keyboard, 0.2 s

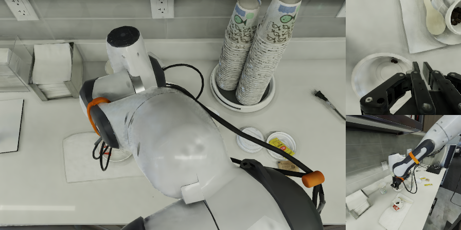R -107 797 416, 1 100 0, -100 1 2, 15. Camera 893, -1 89 45, 100 1 0

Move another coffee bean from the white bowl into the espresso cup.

> d20 f2 w21 e5
